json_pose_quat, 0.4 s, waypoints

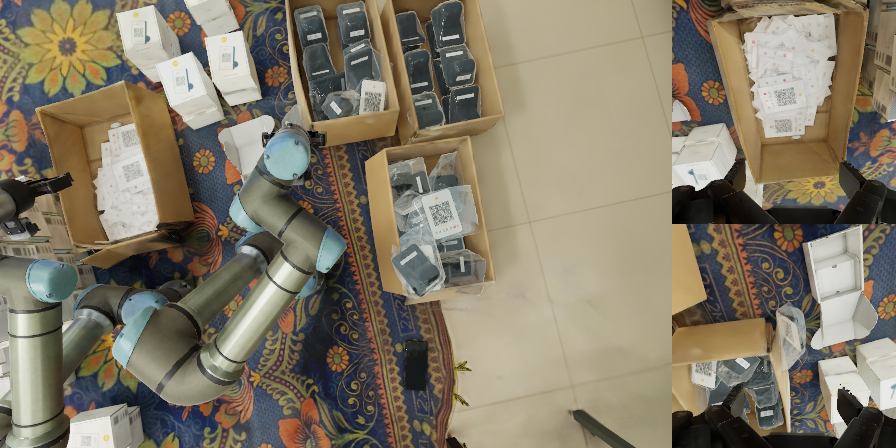R 365 -324 412, 43 -2 -90, 17 98 6, 88. L 378 290 417, 47 2 -88, 2 100 3, 88. Camera 68 -365 1240, 7 -1 -100, -21 -98 0
{"right": {"position": [0.365, -0.324, 0.412], "rotation": [0.223, 0.088, 0.971, 0.008], "gripper": 0.088}, "left": {"position": [0.378, 0.290, 0.417], "rotation": [0.240, 0.014, 0.971, 0.013], "gripper": 0.088}}

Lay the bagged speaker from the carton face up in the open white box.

{"right": {"position": [0.295, -0.469, 0.382], "rotation": [0.164, 0.427, 0.889, 0.004]}}
